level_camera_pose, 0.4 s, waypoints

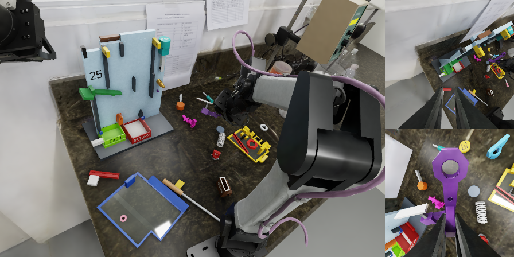R 189 479 513, -15 84 52, 85 38 -37, 12. L -221 256 358, 20 78 60, 95 -30 8, 17. Camera 597, 15 74 66, 98 -20 0
R547620378485584552585538463012 L445564340520578560595470508017

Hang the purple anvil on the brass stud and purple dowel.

R540612378475565572594534502000 L445564339519578560595470508016
